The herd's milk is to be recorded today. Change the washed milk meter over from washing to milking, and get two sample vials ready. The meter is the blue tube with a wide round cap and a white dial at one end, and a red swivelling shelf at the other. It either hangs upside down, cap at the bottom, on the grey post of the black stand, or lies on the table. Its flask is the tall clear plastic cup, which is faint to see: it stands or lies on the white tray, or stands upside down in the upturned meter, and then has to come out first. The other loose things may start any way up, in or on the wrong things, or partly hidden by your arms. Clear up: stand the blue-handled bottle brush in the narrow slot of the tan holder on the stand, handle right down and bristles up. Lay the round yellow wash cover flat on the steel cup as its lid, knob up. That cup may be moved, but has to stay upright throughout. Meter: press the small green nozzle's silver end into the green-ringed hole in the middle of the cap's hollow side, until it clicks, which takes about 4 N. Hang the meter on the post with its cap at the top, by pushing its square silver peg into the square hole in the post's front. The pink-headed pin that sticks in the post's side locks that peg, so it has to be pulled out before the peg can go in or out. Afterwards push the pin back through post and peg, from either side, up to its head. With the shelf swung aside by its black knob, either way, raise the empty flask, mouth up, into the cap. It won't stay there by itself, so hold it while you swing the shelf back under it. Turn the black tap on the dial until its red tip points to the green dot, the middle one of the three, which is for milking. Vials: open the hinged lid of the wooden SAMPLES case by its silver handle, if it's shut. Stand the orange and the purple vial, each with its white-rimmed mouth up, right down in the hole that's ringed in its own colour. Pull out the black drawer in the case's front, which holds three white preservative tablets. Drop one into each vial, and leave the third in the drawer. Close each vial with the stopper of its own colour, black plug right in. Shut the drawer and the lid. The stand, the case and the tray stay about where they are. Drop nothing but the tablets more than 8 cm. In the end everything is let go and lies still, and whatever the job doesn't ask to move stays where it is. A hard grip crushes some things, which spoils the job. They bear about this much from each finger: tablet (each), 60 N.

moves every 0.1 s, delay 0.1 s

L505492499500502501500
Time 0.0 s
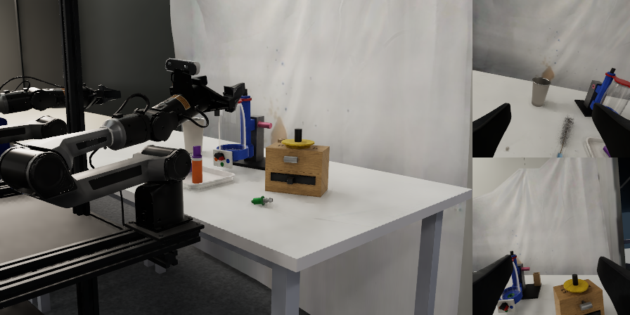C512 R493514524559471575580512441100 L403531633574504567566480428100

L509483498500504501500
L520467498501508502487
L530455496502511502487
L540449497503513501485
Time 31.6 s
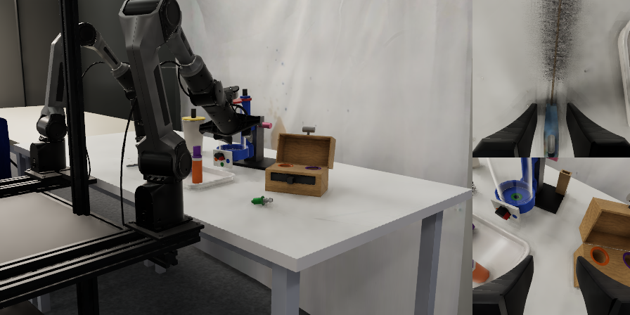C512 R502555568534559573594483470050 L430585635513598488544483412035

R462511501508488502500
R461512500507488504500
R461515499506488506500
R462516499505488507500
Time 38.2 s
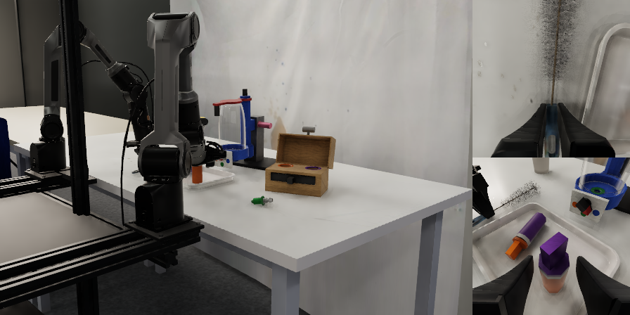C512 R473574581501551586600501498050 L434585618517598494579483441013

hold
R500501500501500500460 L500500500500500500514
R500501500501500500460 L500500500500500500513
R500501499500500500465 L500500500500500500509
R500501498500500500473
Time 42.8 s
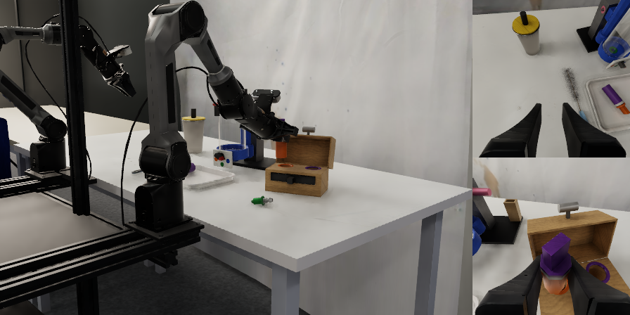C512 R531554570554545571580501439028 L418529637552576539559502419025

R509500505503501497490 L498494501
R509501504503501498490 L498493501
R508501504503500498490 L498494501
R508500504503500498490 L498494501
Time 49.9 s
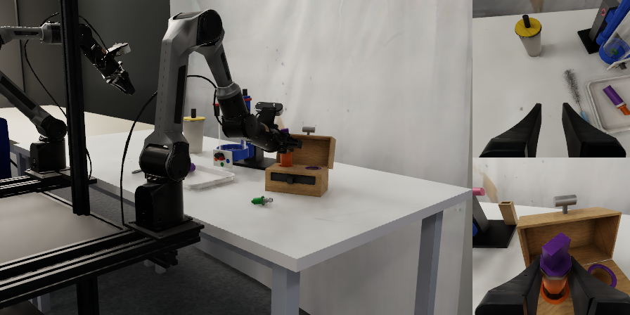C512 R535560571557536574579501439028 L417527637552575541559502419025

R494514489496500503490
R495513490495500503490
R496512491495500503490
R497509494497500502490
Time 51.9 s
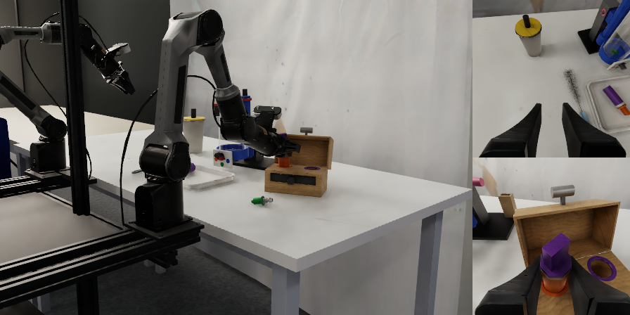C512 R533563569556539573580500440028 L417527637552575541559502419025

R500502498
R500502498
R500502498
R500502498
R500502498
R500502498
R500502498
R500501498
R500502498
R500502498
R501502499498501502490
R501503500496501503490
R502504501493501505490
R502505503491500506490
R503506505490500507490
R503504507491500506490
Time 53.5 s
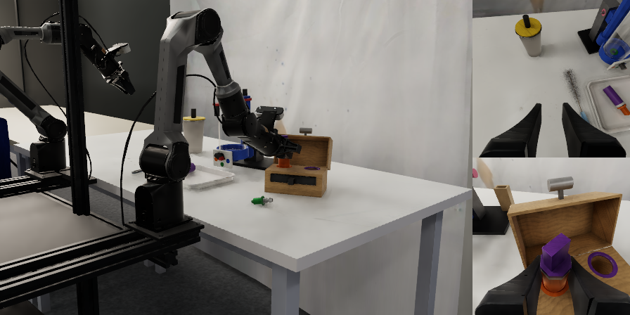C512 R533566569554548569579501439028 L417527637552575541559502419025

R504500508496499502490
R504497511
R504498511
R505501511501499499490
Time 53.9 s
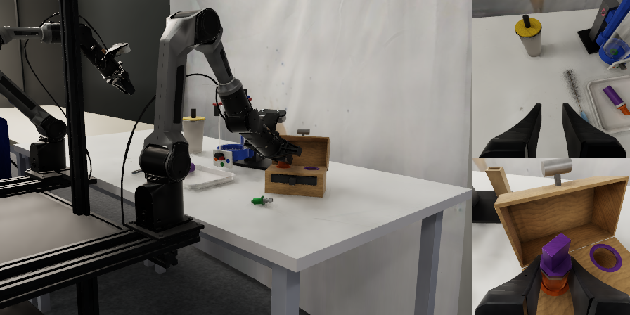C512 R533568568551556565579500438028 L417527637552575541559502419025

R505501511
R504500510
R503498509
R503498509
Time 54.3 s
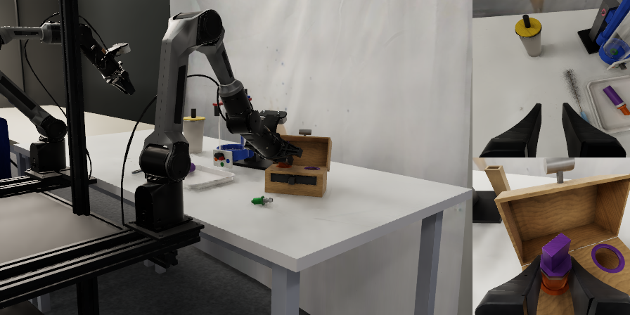C512 R534569569551556566579500439028 L417527637552575541559502419025

R503498509
R503498509
R503498509
R503497509
R503497509
R503498509
R503497509
R503497509
R503498509
R503497509
R504496510
R505495512
R505495512
R504495511
R504495510
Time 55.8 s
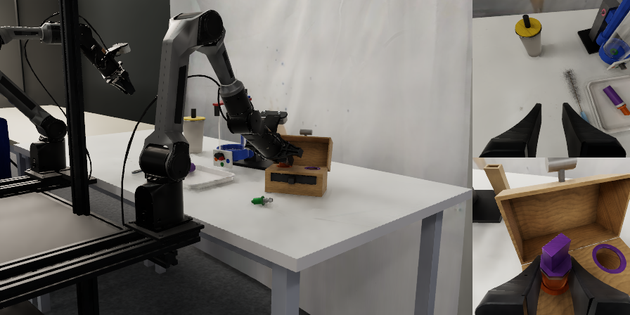C512 R534569570551556565579500439028 L417527637552575541559502419025

R504495510
R504494510
R504494510
R503494510
R503494510
R504494510
R504494510
R503494510
R503494510
R504494510
R504494509
R503494510
R504494510
R504494509
R502496507
R501497504501500499490
R501498501
R500500499500500500490
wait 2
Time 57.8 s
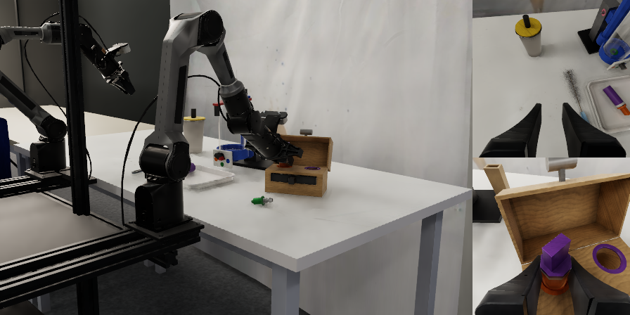C512 R534570570551556565579500439028 L417527637552575541559502419025

hold
hold
R500499500500500500514
R500499500500500500513
R501498501500500500510
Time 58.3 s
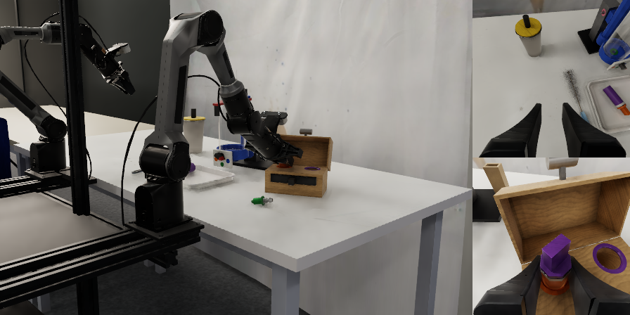C512 R533572568550559563578500438039 L417527637552575541559502419025

R502492506503499498500
R502492506503499498500
R502492506503499497500
R499489503502499497500
R496486500502499498500
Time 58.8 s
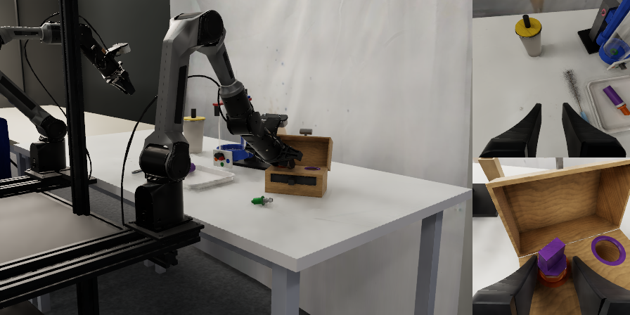C512 R533572568550559563578500438039 L417527637552575541559502419025

R491481494502498497500
R487475490503498497500
R484471493502495494500
R482467500501491491500
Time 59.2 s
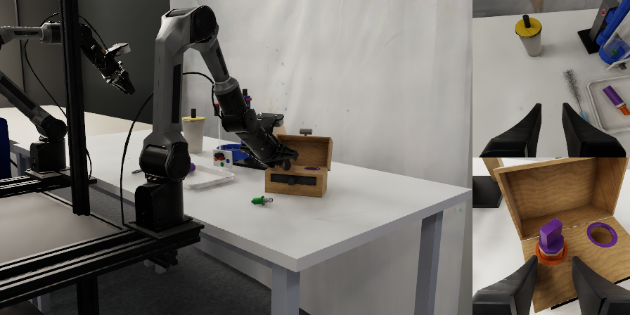C512 R529571562549562561578499438039 L417527637552575541559502419025

R480468507498487488500
R476470512496483486500
R475473515494480484500
R475474516494479484500
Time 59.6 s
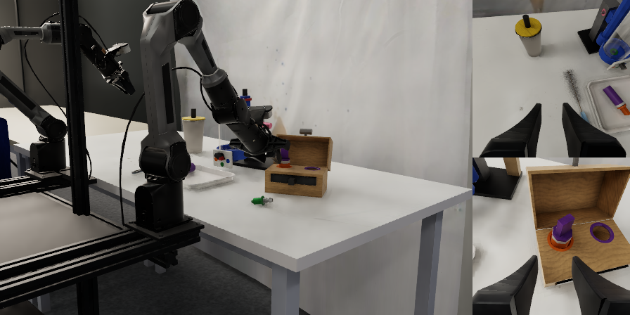C512 R522566559547564561584489447039 L417527637552575541559502419025

R476476516494479484500
R477477517494479484500
R478479518494479484500
R479480518494479485500
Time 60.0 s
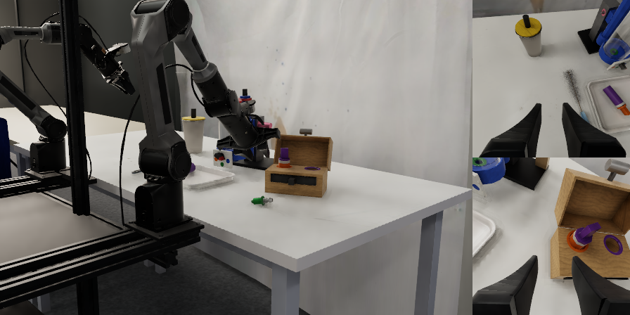C512 R515564560541567562591473468039 L417527637552575541559502419025

R480480520495479485500
R481478522496479485500
R482478524497479485500
R482478524497479485500
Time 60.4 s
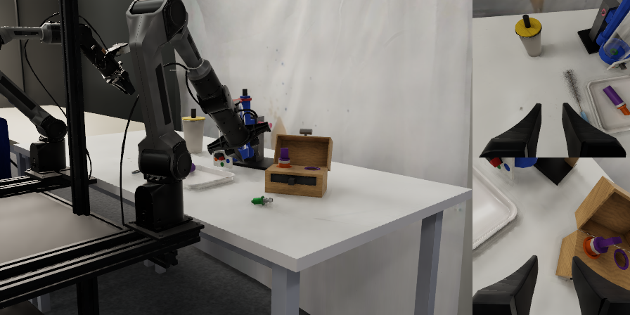C512 R508564561536571560592460492039 L417527637552575541559502419025

R488479522500484488500
R489479522501485489505
R489479522501486490505
R488479523501485490500
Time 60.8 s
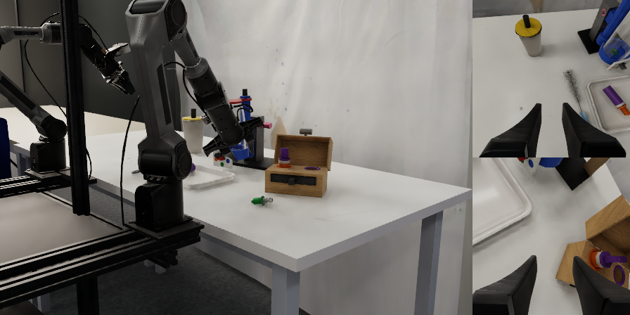C512 R505564563534574559587452510043 L417527637552575541559502419025

R491480521503489493500
R492481520503489493500
R492482521503489493500
R490482522502488493500
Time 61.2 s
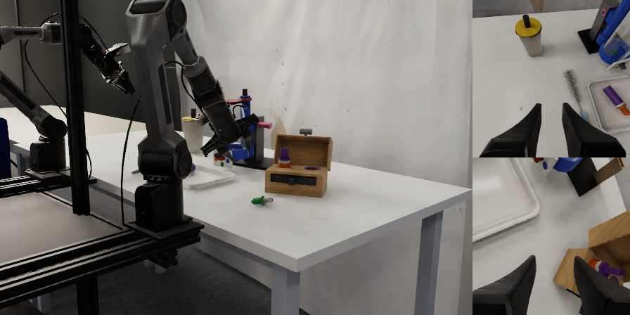C512 R502564564532575558582447522044 L417527637552575541559502419025

R489483522502488494500
R491483520504491495500
R494484519505493497500
R496483518507496499500
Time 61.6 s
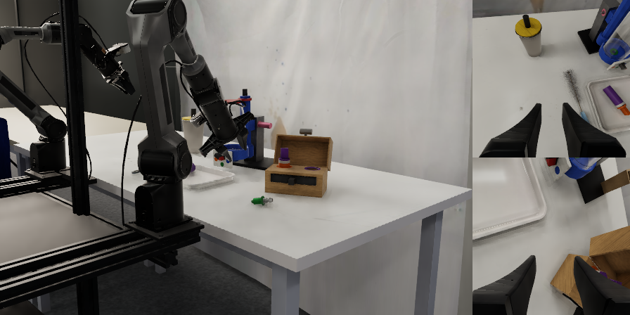C512 R500563566531576557577445532044 L417527637552575541559502419025

R497483518507497499500
R497483518507497499500
R498482517507497498500
R498483517507497498500
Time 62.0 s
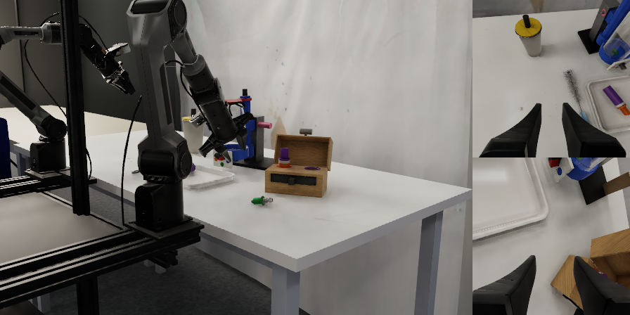C512 R500564566530576557577445533044 L417527637552575541559502419025

R498483517508498498500
R498482517508498498500
R498482517508498499500
R498483517507497498500
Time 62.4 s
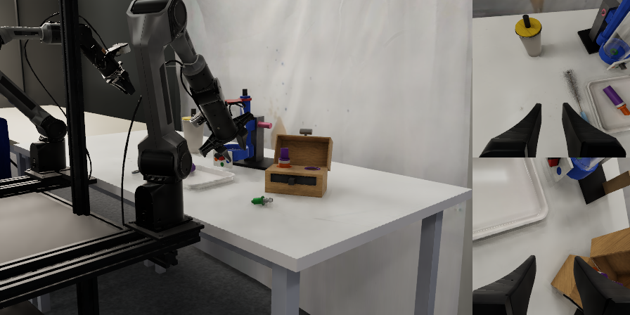C512 R500564566530576557577445532044 L417527637552575541559502419025

R497483518507497498500
R497482518507497498500
R498482517508497498500
R500500500500500500500
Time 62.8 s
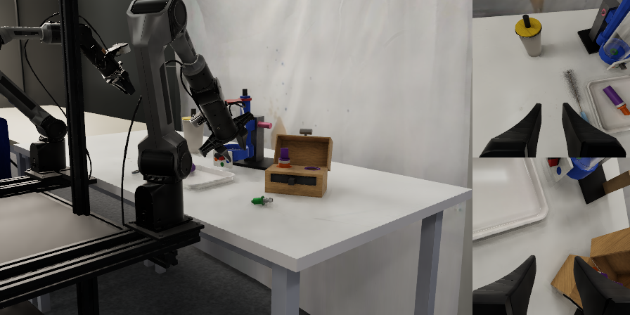C512 R500564566530576557577445533044 L417527637552575541559502419025

hold
R499497503
R499491509504499499500
R499484517508497498500
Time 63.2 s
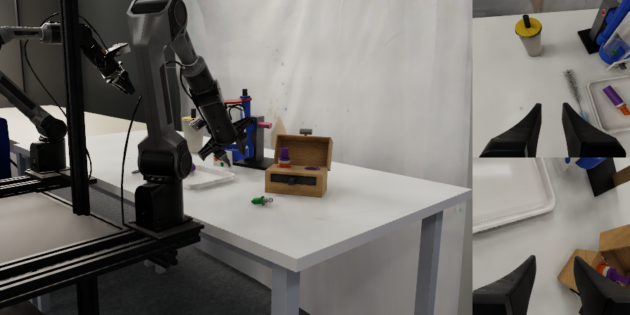C512 R500566563530580553578448534044 L417527637552575541559502419025

R498475527512496497500
R497471531513494497500
R497472529513495497500
R497476525511495497500
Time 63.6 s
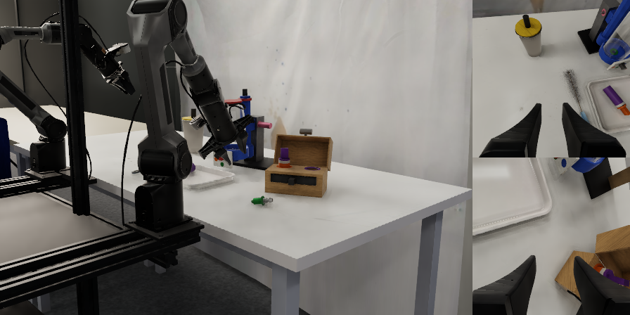C512 R500565564530578555578446534044 L417527637552575541559502419025

R497479521509497498500
R498480520509497498500
R498480519509497498500
R497481519509497498500
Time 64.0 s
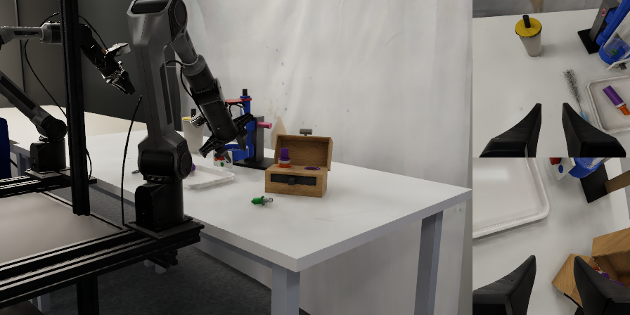C512 R500564565530577556577446533044 L417527637552575541559502419025

R497481519509497498500
R497481519509497499500
R497481519508497498500
R497481518508497498500
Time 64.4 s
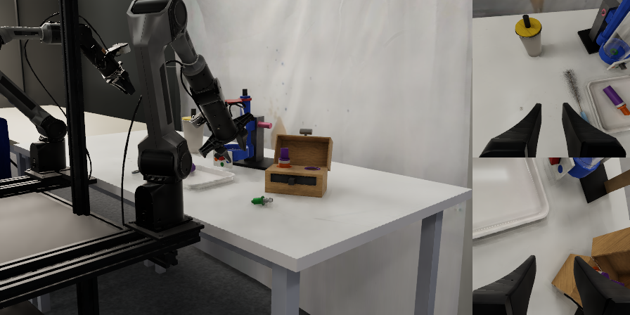C512 R500564565530577556577446533044 L417527637552575541559502419025

R497481518508497498500
R497481519508497498500
R497481518508497498500
R497481518508497498500
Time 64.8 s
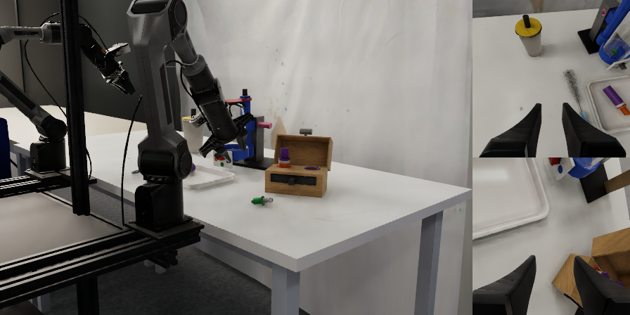C512 R500564566530577556577446533044 L417527637552575541559502419025

R498481518508497498500
R500500500500500500500
hold
R499497503
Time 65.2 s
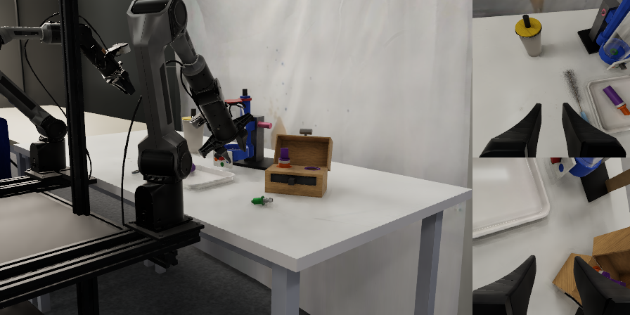C512 R500565564530578555578447534044 L417527637552575541559502419025

R499491510504499499500
R500491510504499499500
R500496504502499500500
R499499502501499500500
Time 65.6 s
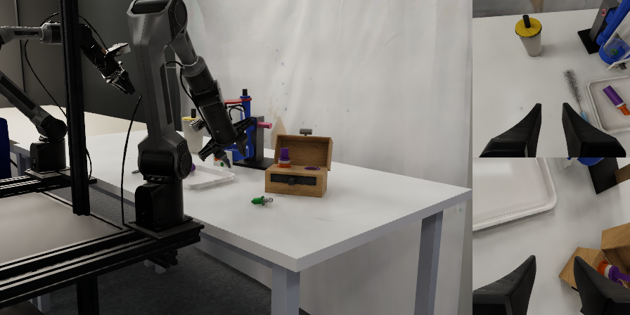C512 R500567562530581551579449535044 L417527637552575541559502419025

R499496505
R500492509504499499500
R500489512506499499500
R500489513506499499500
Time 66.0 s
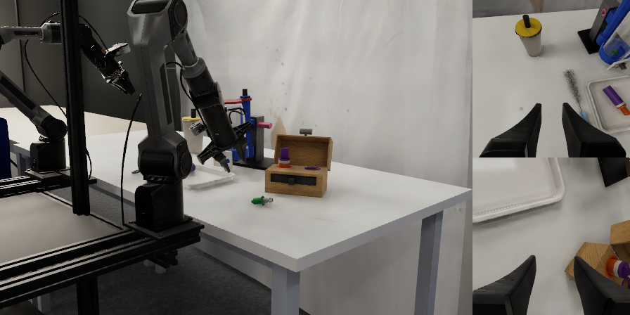C512 R499570559529583548579451536044 L417527637552575541559502419025

R501488514506499498500
R501488514506498498500
R500488514506498498500
R499488515506498498500
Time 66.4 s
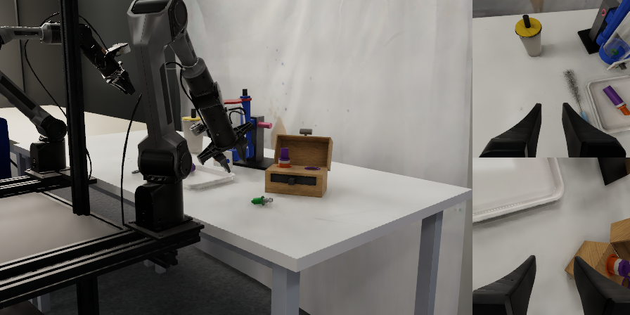C512 R500570559530583547580451535044 L417527637552575541559502419025

R499488515506498499500
R499488515506497499500
R499488515506497498500
R499488515506498499500
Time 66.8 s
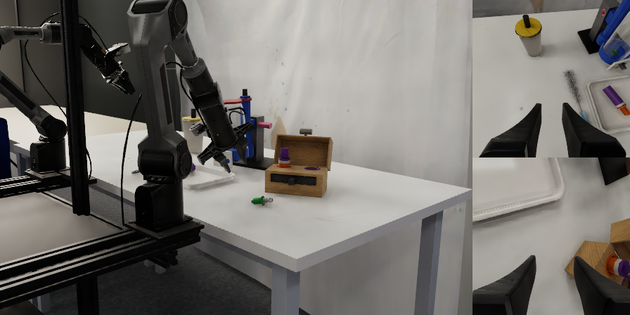C512 R500570559530583547579451536044 L417527637552575541559502419025

R500488515506499499500
R499488515506498499500
R499487515506497498500
R499487515507498498500
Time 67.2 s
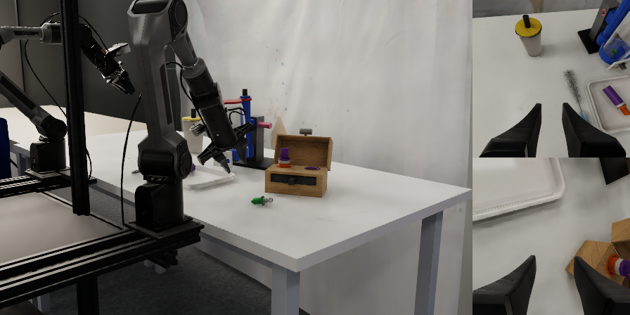C512 R500570559530583547580451536044 L417527637552575541559502419025

R500487515507498498500
R499487515507498499500
R499487516507497499500
R499487516507497498500
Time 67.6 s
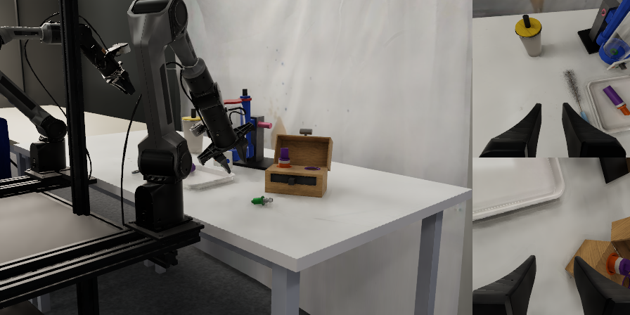C512 R500570558530583547580451536044 L417527637552575541559502419025

R499486516507497498500
R499486516507498499500
R499487516507497499500
R499486516507497498500
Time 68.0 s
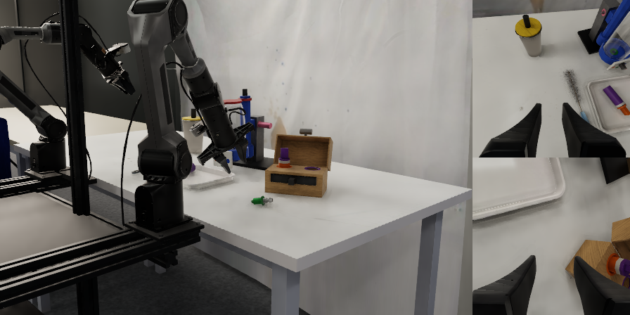C512 R500570558530583547580451536044 L417527637552575541559502419025

R500486516507498498500
R500486516507499499500
R500486516507498498500
R499486516507498498500
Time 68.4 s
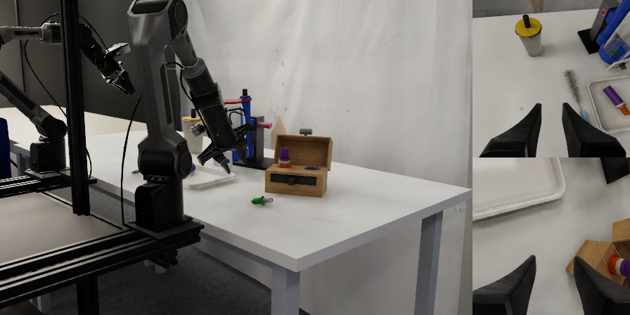C512 R500570558530583547580452536044 L417527637552575541559502419025

R499486516507498498500
R499486516507497498500
R499487516507497499500
R498487516507497499500
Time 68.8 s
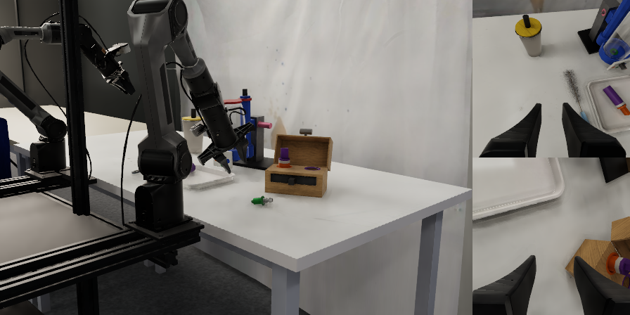C512 R500570558530583547580451536044 L417527637552575541559502419025

R499486516507497499500
R500486516507498498500
R500486516507498498500
R500486516507499499500
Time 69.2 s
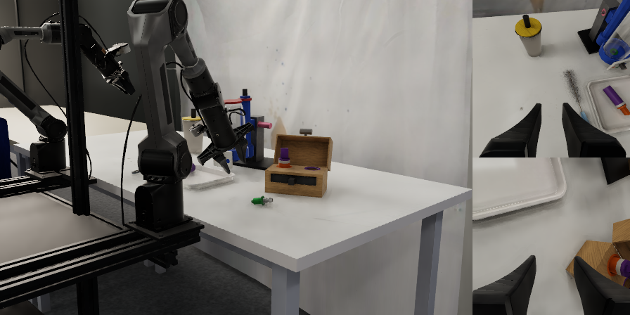C512 R500570558529583547580452536044 L417527637552575541559502419025

R499486516507498498500
R499486516507497498500
R499486516507498498500
R499487516507497498500
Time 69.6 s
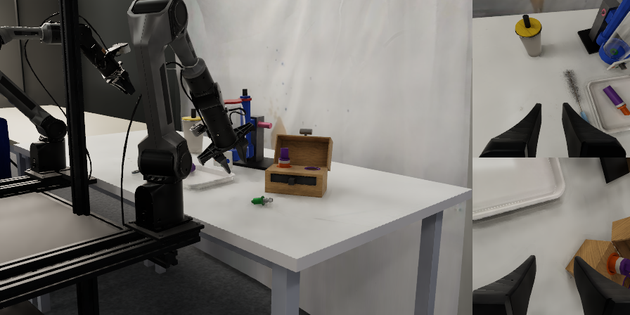C512 R500570558530583547580451535044 L417527637552575541559502419025

R499487517507497499500
R498487517507497499500
R498486517507497498500
R500486516507498498500
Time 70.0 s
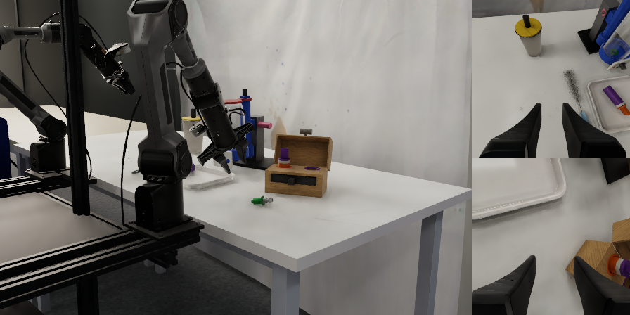C512 R500570558529583547580452536044 L417527637552575541559502419025

R499486516507498498500
R499486517507497498500
R499486517507497499500
R497485519506494497500
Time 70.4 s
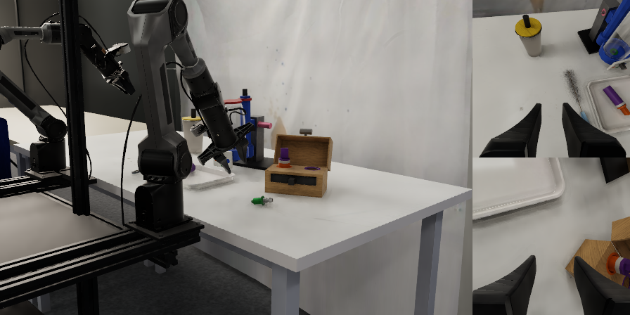C512 R500570558530583547580451536044 L417527637552575541559502419025

R493483526503488494500
R487479537500479489500
R480475547496469484500
R473472552494461480500
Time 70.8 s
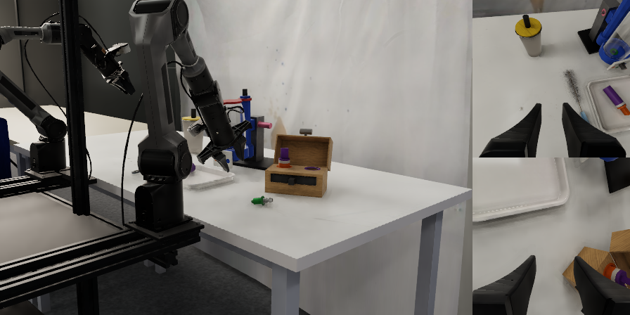C512 R498569562528584546572450547044 L417527637552575541559502419025

R467471553493457478500
R464471551493457478500
R463473546494460479500
R467475539496466483500
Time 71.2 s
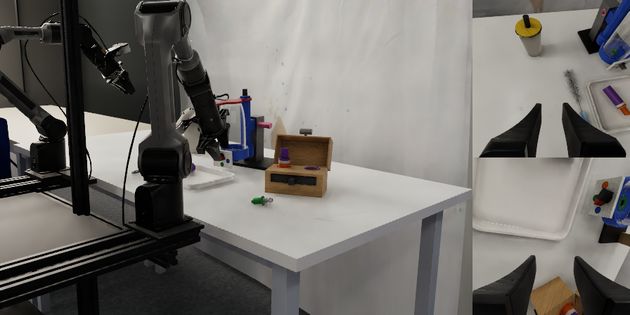C512 R489564575525586546532448579044 L417527637552575541559502419025

R475479530500476488500
R484482523503486494500
R490484518505493497500
R493485516506495499500
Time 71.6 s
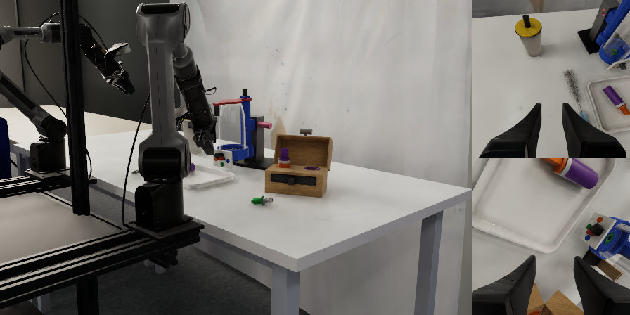C512 R484562580524586544507453588044 L417527637552575541559502419025

R493485516507496499500
R493485517507496499500
R493485517507496500500
R492485516507496500500
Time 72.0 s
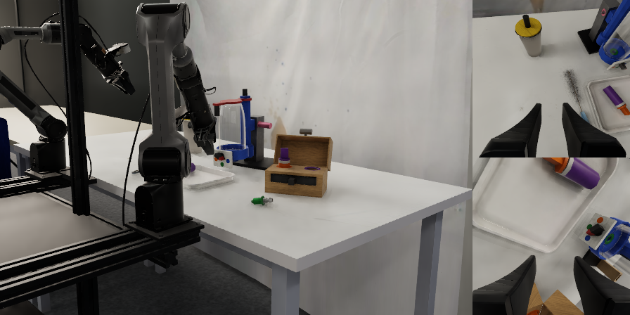C512 R484562580524586544506453588044 L417527637552575541559502419025

R492485517507496500500
R492485517507497500500
R493485516507497500500
R493485516507497500500
R492485517507497500500
R492485516507497500500
R493485516507497500500
R500500500500500500500
hold
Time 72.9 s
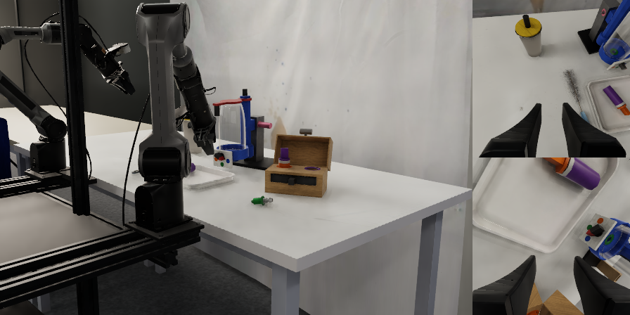C512 R484562579524587543506454589044 L417527637552575541559502419025

R498498503
R497492509504498500500
R496490513506498500500
R496489513506498500500
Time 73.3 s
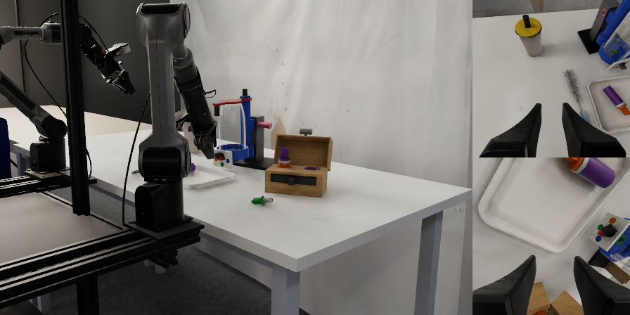C512 R484564577525589539507458590044 L417527637552575541559502419025

R496489513506498500500
R496489513506498500500
R496489513506498500500
R496489513506498500500
R496489513506498500500
R496490513506498500500
R496491511505498500500
R497493508504499500500
R498494506
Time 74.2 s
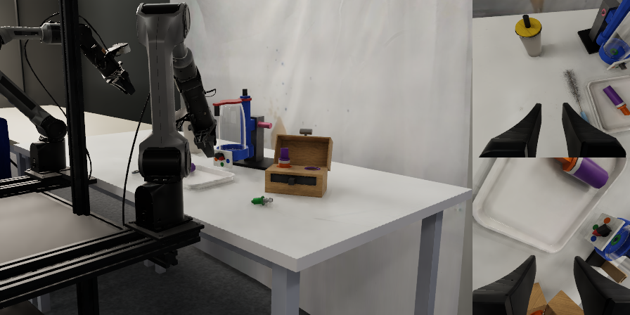C512 R484564578524588542506456589044 L417527637552575541559502419025

R498494506
R498494506
R498494506
R498494506
R498495505
